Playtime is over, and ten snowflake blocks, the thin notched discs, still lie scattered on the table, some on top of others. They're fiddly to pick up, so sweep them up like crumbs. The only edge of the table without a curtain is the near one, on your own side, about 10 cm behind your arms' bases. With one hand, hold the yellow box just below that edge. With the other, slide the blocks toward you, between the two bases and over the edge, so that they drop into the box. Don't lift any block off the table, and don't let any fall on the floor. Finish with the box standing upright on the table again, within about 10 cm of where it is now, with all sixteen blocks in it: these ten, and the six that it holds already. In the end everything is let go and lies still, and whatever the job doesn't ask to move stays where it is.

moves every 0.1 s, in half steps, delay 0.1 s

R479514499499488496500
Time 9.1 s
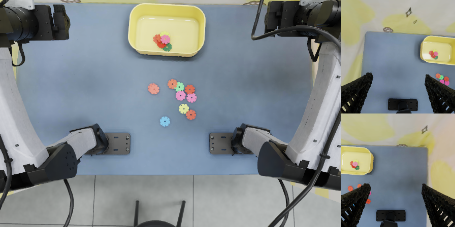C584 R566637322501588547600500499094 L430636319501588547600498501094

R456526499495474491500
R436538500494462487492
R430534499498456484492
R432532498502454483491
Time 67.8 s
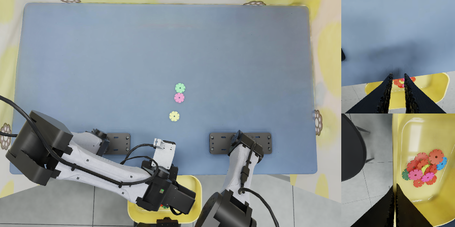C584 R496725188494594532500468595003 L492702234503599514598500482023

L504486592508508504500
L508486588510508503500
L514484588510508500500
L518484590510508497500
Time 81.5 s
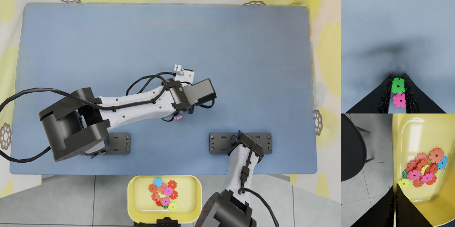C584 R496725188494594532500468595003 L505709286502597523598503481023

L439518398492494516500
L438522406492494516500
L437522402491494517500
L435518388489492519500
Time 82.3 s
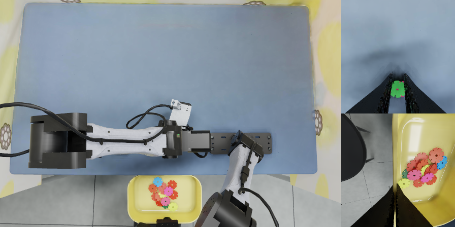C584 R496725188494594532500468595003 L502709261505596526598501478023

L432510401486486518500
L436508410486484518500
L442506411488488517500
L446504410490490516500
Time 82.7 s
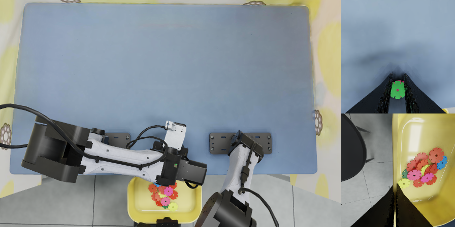C584 R496725188494594532500468595003 L498709246504597524598501479023

L454500409490490516500
L462496413491492515500
L470484417492492512500
L474468421493494508500
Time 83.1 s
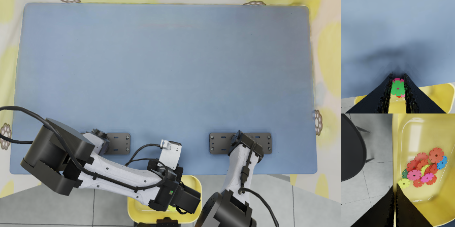C584 R496725188494594532500468595003 L495709232503598519597502478023

L484450464497492505500
L492436506498490504500
L492450557501490504500
L489462586500494503500
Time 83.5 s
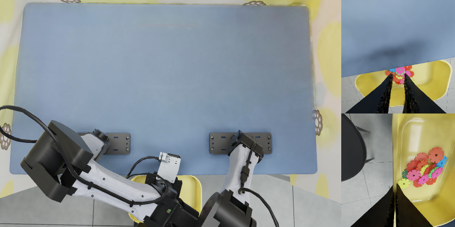C584 R496725188494594532500468595003 L494704224502599516598501479023

L489474586
L484490589503506508500
L491492589505508506500
L496492585505510506500
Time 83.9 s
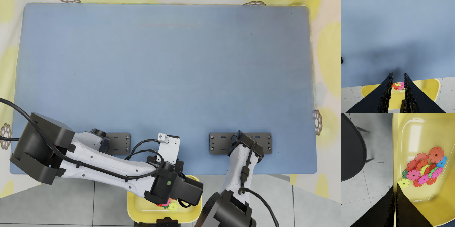C584 R496725188494594532500468595003 L495702238502599514599500486023

L504488586505510503500
L510488587506512501500
L513490584507512499500
L517490586506512498500
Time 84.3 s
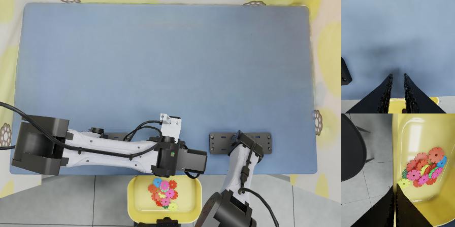C584 R496725188494594532500468595003 L496702251499599515599503488023

L520490589508512497500
L521490588508512497500
L527490589510512497500
L532490592510512497500
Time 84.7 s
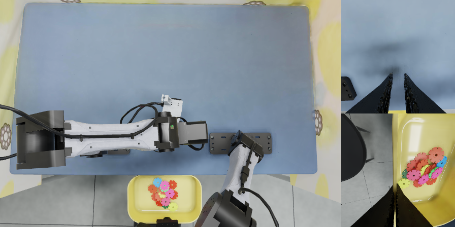C584 R496725188494594532500468595003 L497702264499599515599503488023

L536490591510510497500
L539486597512510496500
L538486600512510496500
L536486597512510496500
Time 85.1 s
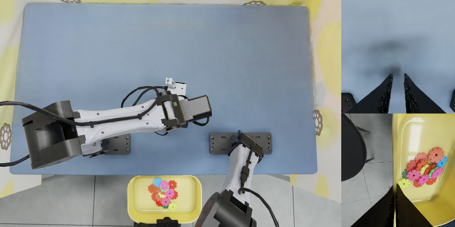C584 R496725188494594532500468595003 L500703276499599515599503488023

L534486595512508496500
L532488592512508499500
L527488570512508499500
L524492565510508497500
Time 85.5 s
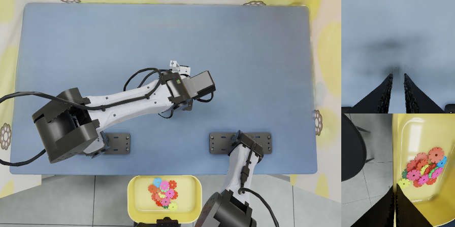C584 R496725188494594532500468595003 L503703288500599516599502488023

L522490559509508498500
L519492556509504498500
L522498554509504498500
L519504546509506498500
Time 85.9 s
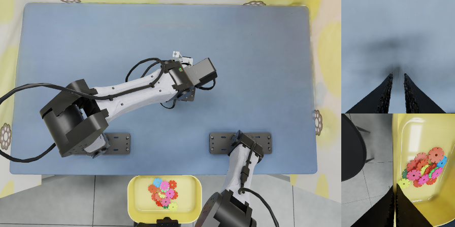C584 R496725188494594532500468595003 L504704295500599517599503486023

L518504542509504498500
L516508536508504497500
L516510530508504497500
L515508526508502497500
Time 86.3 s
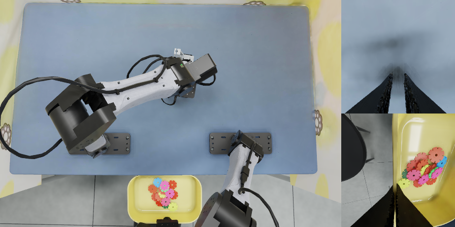C584 R496725188494594532500468595003 L505706298499599517599503485023

L512512521506502498500
L506516518506502498500
L505518516
L501522514
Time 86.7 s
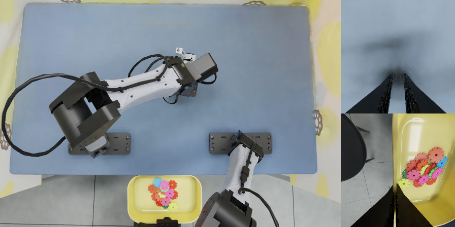C584 R496725188494594532500468595003 L507708299501598518599502485023

L501522514
L500518513
L500514513
L500514513
L499512511
L499508511
L500504510
L500500500500500500500
hold
L500498500
L500496500
hold
hold
hold
hold
L501496502
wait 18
R500486477 L500472500502498499500
R499474457 L500446500504498499500
R498432456494500499498 L491406502509496498500
